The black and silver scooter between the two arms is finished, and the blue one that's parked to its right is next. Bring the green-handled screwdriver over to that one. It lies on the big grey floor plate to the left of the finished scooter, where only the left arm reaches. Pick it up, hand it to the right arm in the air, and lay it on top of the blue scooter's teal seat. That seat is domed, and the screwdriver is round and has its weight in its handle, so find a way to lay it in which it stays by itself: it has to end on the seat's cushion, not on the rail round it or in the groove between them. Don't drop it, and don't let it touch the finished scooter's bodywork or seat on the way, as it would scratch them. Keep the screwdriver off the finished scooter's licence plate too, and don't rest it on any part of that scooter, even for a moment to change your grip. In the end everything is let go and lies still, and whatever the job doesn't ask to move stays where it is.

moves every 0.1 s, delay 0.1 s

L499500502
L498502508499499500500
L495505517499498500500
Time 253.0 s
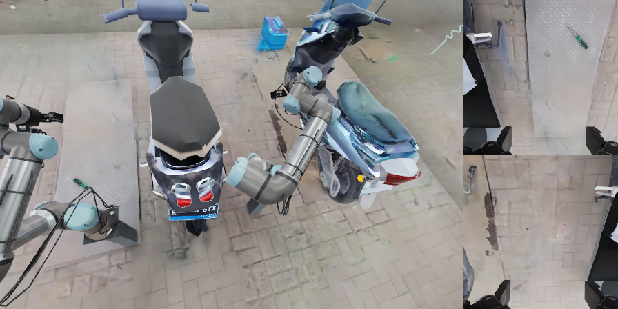C560 R588702455489587547403500477088 L322704386488587547403501475087

L492508529498496499500
L487512541497495499500
L482519554496493498500
L475527565494491498500
L467537575494490498500
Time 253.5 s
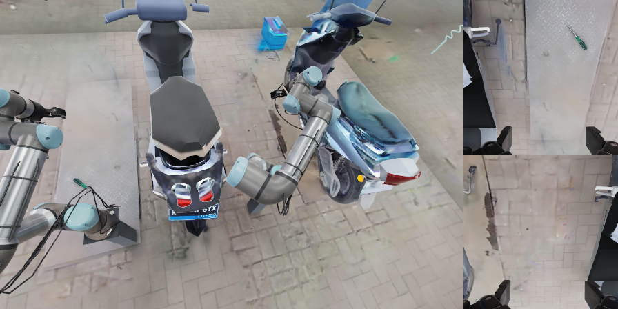C560 R588702455489587547403500477088 L317708399487589543405501469087

L458549583493488497500
L449563589492487497500
L439578592492486496500
L451565571493489497500
L443578569493489497500
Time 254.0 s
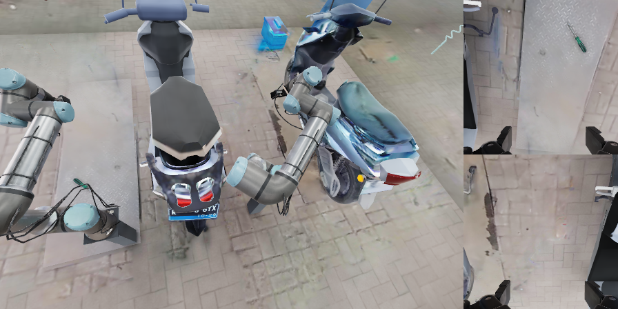C560 R588702455489587547403500477088 L303726424485593534410501457087

L435593567493488496500
L446577552494490497500
L435596552494488496500
L426615548493487495500
L439596537495489496500
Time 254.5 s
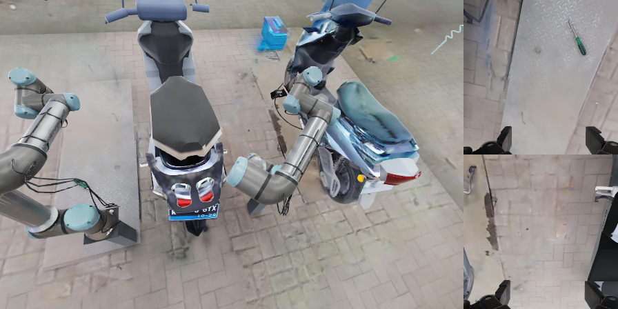C560 R588702455489587547403500477088 L287750439485595526414500448087

L429617533494488496500
L447588522495491497500
L436612517494490496500
L427636509494488495500
L440614505495490496500
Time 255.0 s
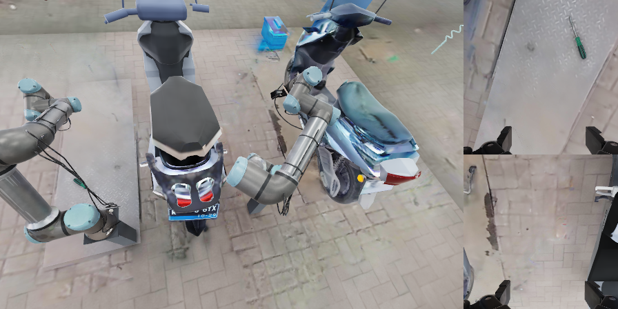C560 R588702455489587547403500477088 L265786447486597518421500438087

L433636495494488495500
L451602494496491496500
L445623484495489496500
L460594485497492497500
L453618474496490496500
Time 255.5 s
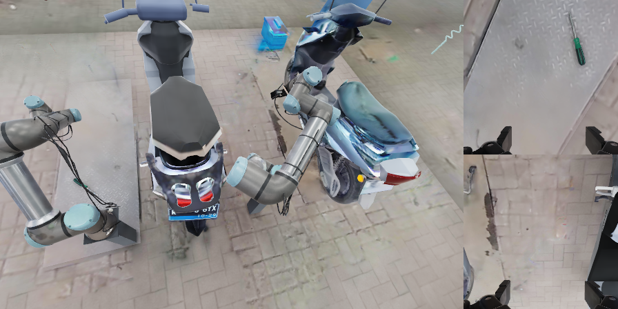C560 R588702455489587547403500477088 L250818445489599512428500431087

L451638462495489495500
L460615466496491496500
L460630455496490495500
L473595465497492496500
L473609454497491496500
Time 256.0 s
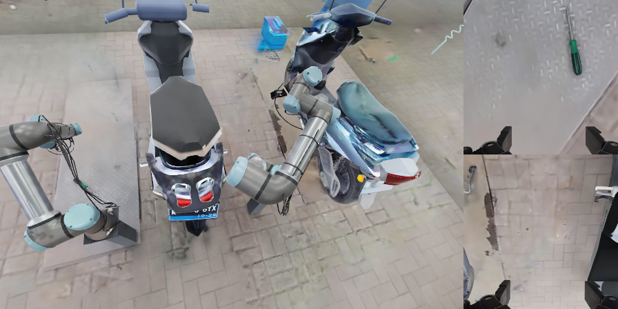C560 R588702455489587547403500477088 L237856434493600506436500424087

L476618445496490495500
L481596454497492496500
L484603446497492496500
L488601443497492496500
L491601440497492496500
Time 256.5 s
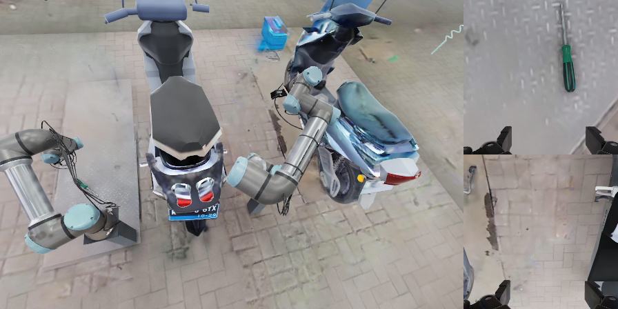C560 R588702455489587547403500477088 L232884420496600503442500419087

L495594442497492496500
L498579450498493497500
L499559462498495498500
L500538475499497499500
L500522486
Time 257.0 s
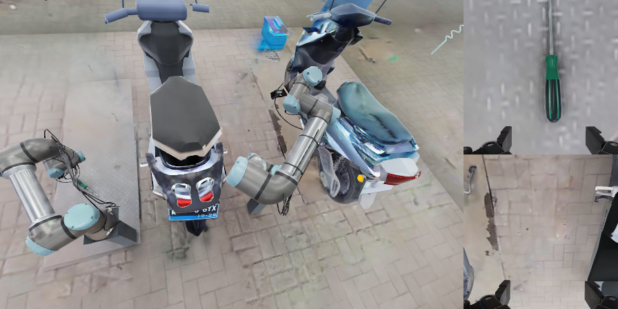C560 R588702455489587547403500477088 L231909405500600500448500415087

L500511493
L499505497
L499503498
hold
hold
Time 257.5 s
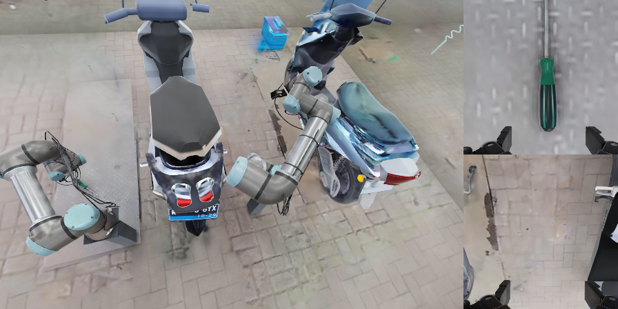C560 R588702455489587547403500477088 L231911403500600500448500415087

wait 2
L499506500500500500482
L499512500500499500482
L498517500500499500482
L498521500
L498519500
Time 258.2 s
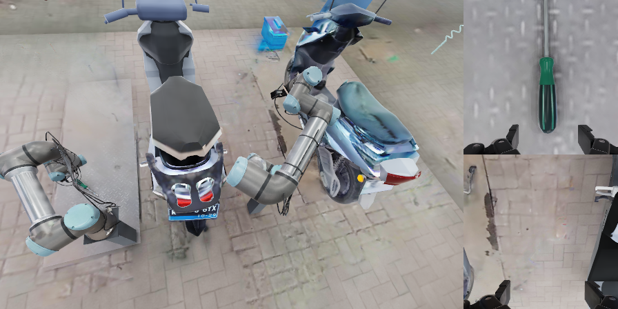C560 R588702455489587547403500477088 L231915403500600500448500414069

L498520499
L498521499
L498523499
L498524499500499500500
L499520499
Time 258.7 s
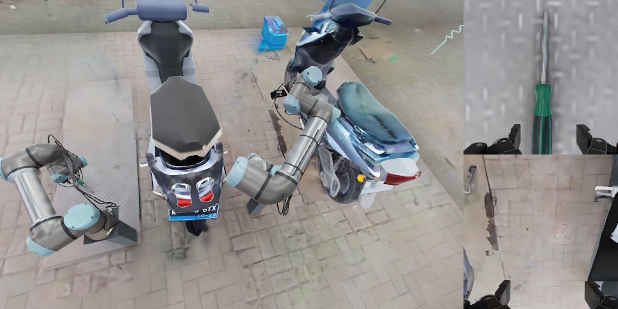C560 R588702455489587547403500477088 L230920403500600500449500414069

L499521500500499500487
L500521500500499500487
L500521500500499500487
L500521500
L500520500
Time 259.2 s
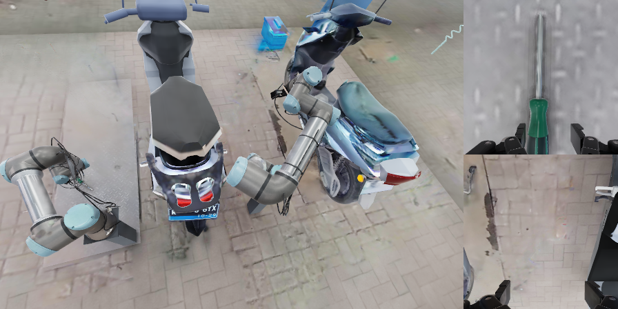C560 R588702455489587547403500477088 L230927403500600500449500414056

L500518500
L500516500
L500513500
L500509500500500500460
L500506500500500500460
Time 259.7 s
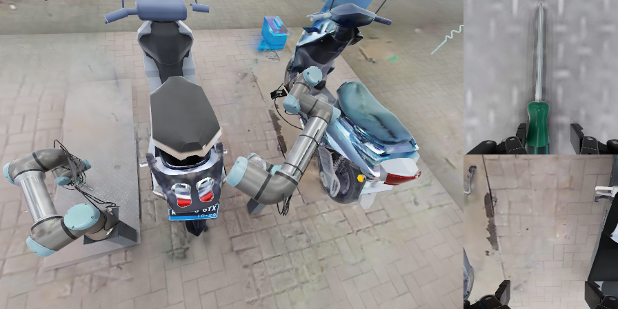C560 R588702455489587547403500477088 L230932403500600500450500414056

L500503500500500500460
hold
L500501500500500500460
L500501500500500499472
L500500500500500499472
